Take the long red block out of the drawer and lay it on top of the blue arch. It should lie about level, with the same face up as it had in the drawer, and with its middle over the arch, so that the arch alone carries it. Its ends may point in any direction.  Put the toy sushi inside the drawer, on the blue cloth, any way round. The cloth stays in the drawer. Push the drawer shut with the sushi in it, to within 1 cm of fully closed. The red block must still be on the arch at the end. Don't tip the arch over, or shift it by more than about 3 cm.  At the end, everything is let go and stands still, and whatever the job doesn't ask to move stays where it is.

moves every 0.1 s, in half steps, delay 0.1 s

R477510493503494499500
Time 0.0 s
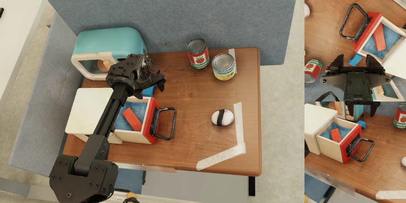C558 R452656341486599509405489470048

R454516488507490498500
R437524480508482496500
R434526477510480495500
R451520483508486496500
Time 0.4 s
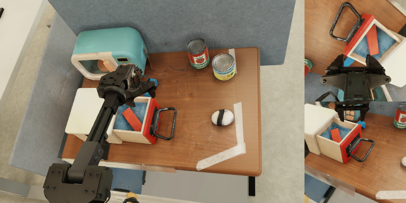C558 R444661338488599510408492461048

R455524482508484496500
R452534481510482495500
R465524485505488497500
R493510489
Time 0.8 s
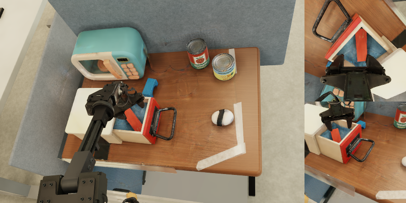C558 R435667334490599513414498449048

R514506494504500499500
R523506493
R531500495
R532496498
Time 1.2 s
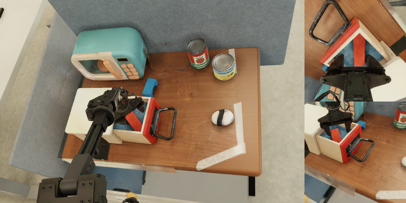C558 R436669332491599513416499446048

R533496496
R518498503501506503500
R500500508501508503500
R489500509501506503500
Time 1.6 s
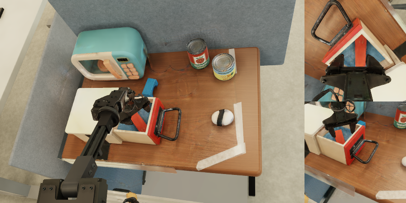C558 R440669331491599514416500446048

R488498511
R486498510
R483502507
R482500509
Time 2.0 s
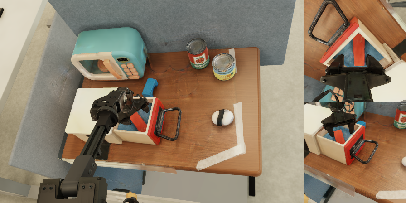C558 R438670331491599514415499447048

R488498511
R495498509
R497498510
R499498510
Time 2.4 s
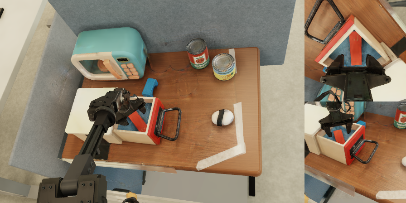C558 R436670331490599513415499447048

R500496508
R500496508
R500496508
R500496506
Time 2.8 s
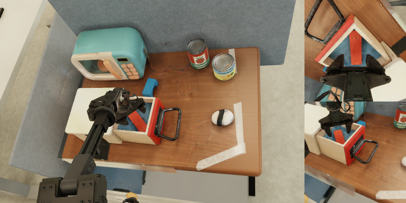C558 R436670332490599513415499447048

R499498504
hold
hold
R500506500
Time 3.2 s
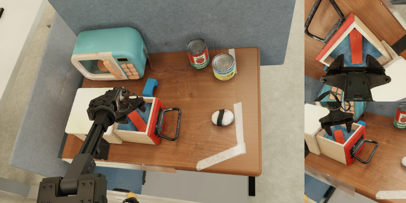C558 R436670332490599514415499448048

R499512497
R499516496
R498516493
R498518493
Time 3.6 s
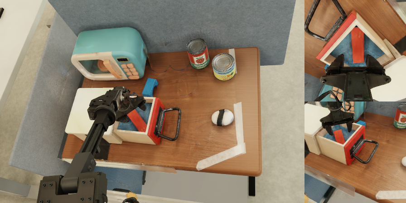C558 R436670334491598517414501448048

R497520491
R496518492
R496518492
R498520493
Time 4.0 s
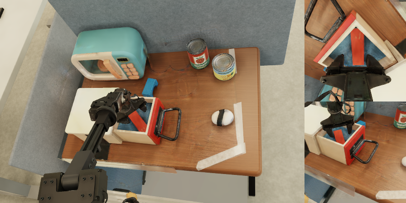C558 R436673334491598517414501448048

R499518491
R499520491
R498520493
R498518493
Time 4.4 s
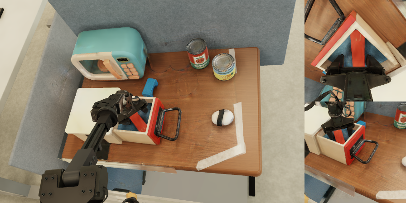C558 R436675334492598517414501449048

R499512491497498501494
R499508491497498501494
R496506492497500503488
R498506493497500501488
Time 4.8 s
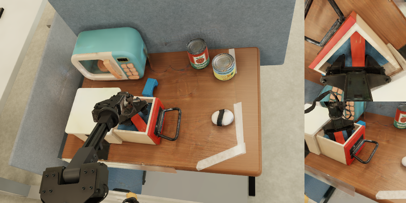C558 R436677334492598517415501448041

R498506493497500501488
R498506493497500501488
R500504494497500501488
R499504496497500501488
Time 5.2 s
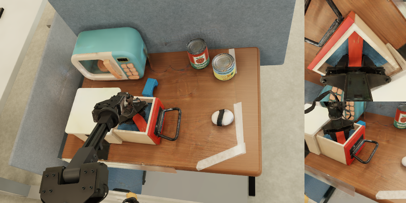C558 R436677334491598516414501448028

R501502496498500499488
R501502496498500499494
R501502498500500500494
R501502498500500500494
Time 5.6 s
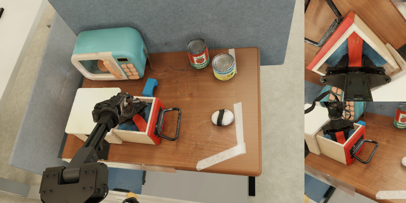C558 R436677333491598516415500448028

R501500498500500500504
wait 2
R501482509509500505500
R505466516517502512500
R504456520516506509500
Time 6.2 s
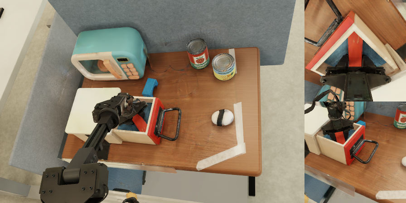C558 R435677333488598517416499446028

R505448523513508504500
R501448517501510498500
R500446515494512494500
R501448511485514489500
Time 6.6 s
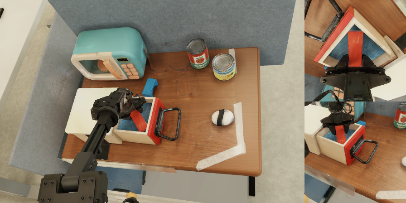C558 R436670335487597519412498453028

R500448508477516487500
R498452512482520490500
R500462513489524495500
R509470519497532497500
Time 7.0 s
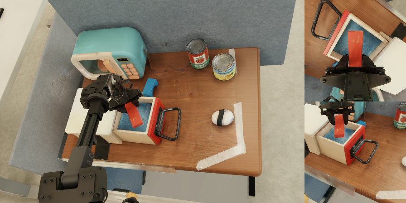C558 R436662335495600506406497466028

R516476524501536498500
R517482526500538500500
R515484526500540500500
R516488528501540498500
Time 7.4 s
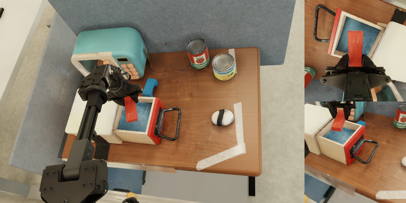C558 R437659338495600505401496489028

R517488526499540497500
R517488526501540498500
R517490526500540500500
R517490526500540500500
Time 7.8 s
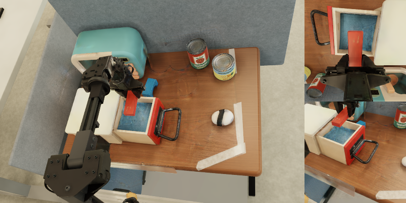C558 R439659342496600505402495518028

R516490528501540498500
R517490526501540498500
R515492526498540499500
R515492526498542499500
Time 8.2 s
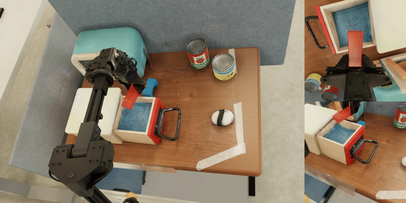C558 R441658347496600504410495544028

R517494526501542498500
R515494526501540498500
R513496525501540498500
R515498526501540498500
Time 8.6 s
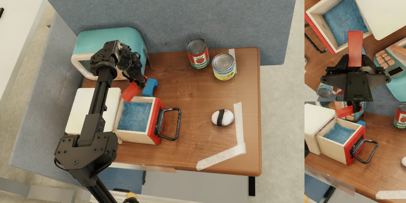C558 R442659351496600504427495568028

R515498526498540499500
R515500526498540499500
R516502524501540498500
R514504521501540498500
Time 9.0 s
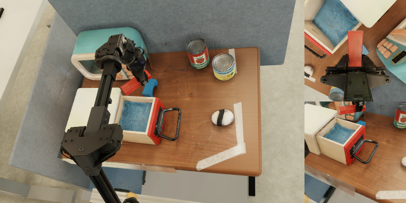C558 R444661355496600503448496586028

R512504521500540500500
R512506523500542500500
R511508524500542500500
R510510520500540500500
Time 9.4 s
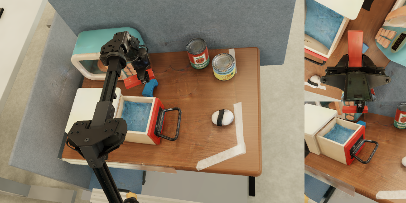C558 R445663359497600503475497597028

R510512516500540500500
R507520517500528500500
R507526519501514498500
R506516514503506499500
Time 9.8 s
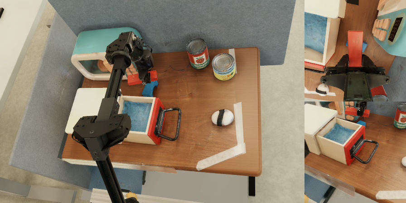C558 R446668361497600500495500600028

R501512509
R500512508504504499500
R498514508504504499500
R496514505
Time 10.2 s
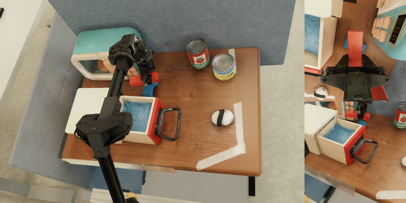C558 R446672362497600500497500600028

R497512503
R496510505
R496510505
R496512505
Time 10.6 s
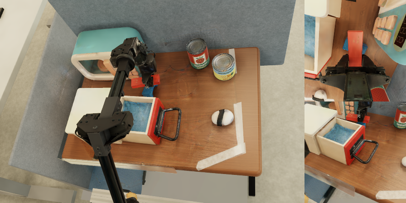C558 R446675362497600500498500600028

R499506504
R498498506
R498496506
R498496506
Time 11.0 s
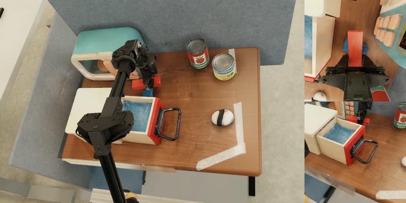C558 R446677362497600500498500600028

R498496506
R498496506
R499496504
R499496504
hold
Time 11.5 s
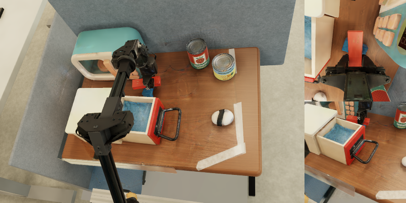C558 R446677362497600500499499600028

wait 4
R502504501502500494500
R504510499501500490500
R503512499499498491500
R503516497498498493500
R503518497
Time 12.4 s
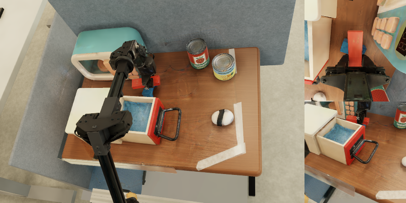C558 R446677363501600503499497600028

R504518495
R503514497
R503508497
R503504497
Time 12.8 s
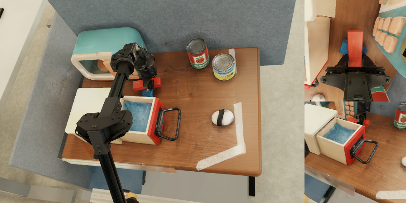C558 R446679363501600502499498600028

R503502499
R503502497
R503504497
hold
hold
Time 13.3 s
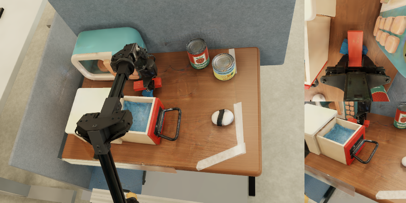C558 R446680363502600502499498600028

hold
R501502498500500500520
R500500500500500500521
R500500500500500500514
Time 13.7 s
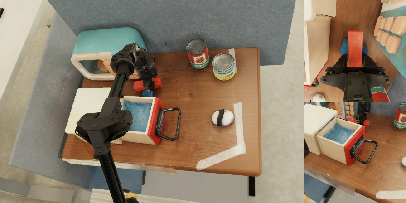C558 R446680362502600502499498600040

hold
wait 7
R501470503
R501442503
R514426496
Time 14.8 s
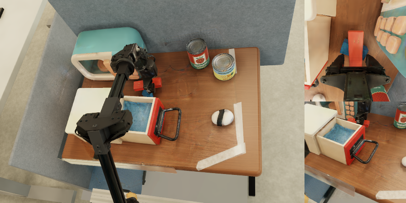C558 R446679362502600501499499600047

R526416491
R545436478504502501500
R563462465
R562476463
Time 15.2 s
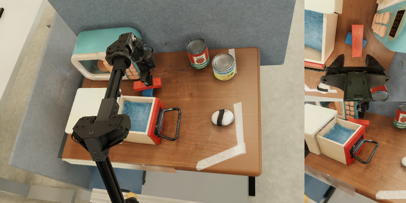C558 R450667360502600503498497600047

R561492460
R559498458
R555500465501504503500
R558502464
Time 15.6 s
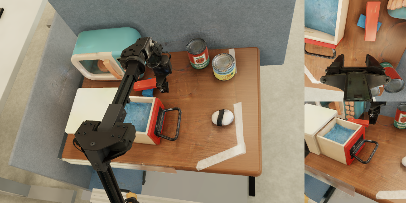C558 R461667352502600500499500600047

R560506462
R551506466
R553506466
R558508464502504501500
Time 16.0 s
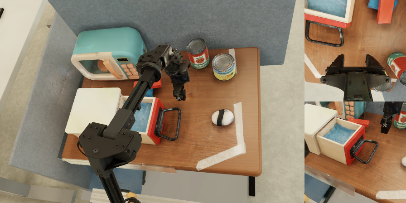C558 R472669345502600500500500600047

R549506469
R550510467
R551518464
R544516466
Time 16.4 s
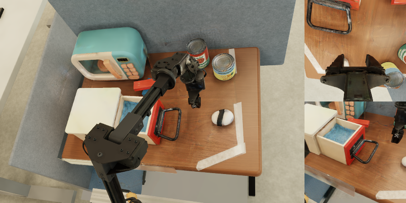C558 R481672339502600500501500600047

R544510468
R542508473503502503500
R539506475
R532506479
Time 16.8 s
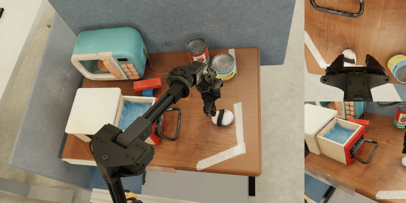C558 R490674333502600500501500600047

R522508484
R514512488
R511514491
R511514491
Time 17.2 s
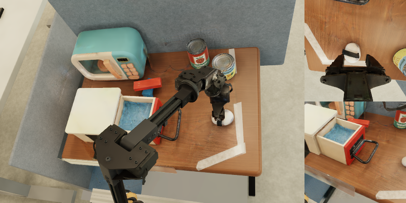C558 R494675331502600501501499600047

R511512491
R509512490501504503500
R509512490
R506510494
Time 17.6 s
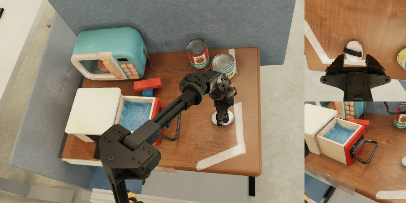C558 R496677329502600501502499600047

R503504499
hold
hold
hold
R500508500
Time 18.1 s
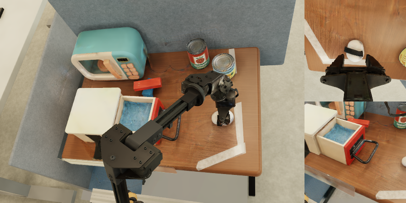C558 R496678329502600501503499600047

R503514499
R503514499
R500514500
R498514499
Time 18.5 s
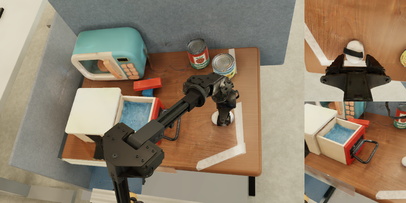C558 R497680329502600501503499600047

R501514498
R501514498
R500516500
R500512500
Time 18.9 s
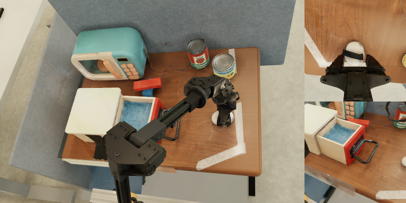C558 R497683329502600501503499600047

R499514497
R498516499
R500512500
R501508498
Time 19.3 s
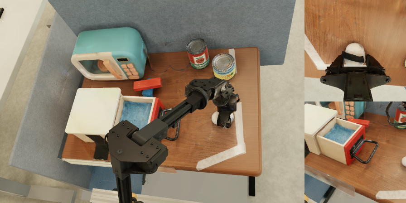C558 R497685329502600501502499600047

R501504498500500500495
R500502500500500500495
R500500500500500500493
R500500500499500502493
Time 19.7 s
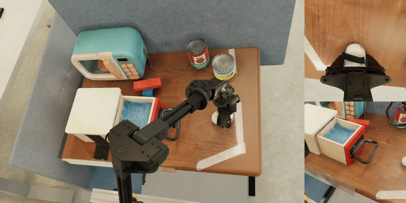C558 R497686329501600501502499600045

R500500500499500502495
R500502500500500500495
R498500499500502500506
R500500500
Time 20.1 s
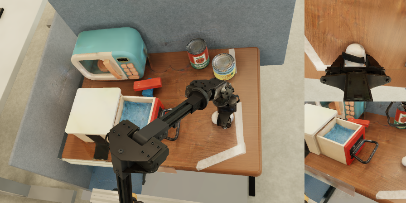C558 R497686329501600501502499600044

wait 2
R500470500
R499440502
R474426504502494501500
R453414510505488497500
R438428510505484497500
R427446511503482499500
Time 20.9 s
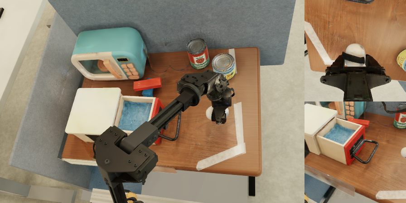C558 R492674329501600502500498600044

R436460505500486500500
R434466502501486498500
R428468503501486498500
R436472503500486500500
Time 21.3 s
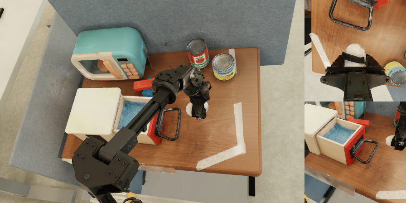C558 R480668330501600502489498599044

R436474503500486500500
R431476499501486498500
R443480501501488498500
R443478501501488498500
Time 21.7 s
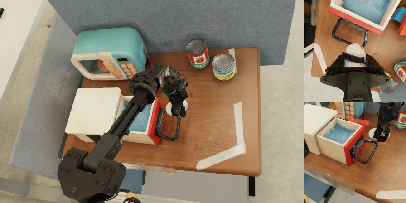C558 R467664331500600503480497598044

R435478499501488498500
R450480499501490498500
R446482500500488500500
R435484499500486500500
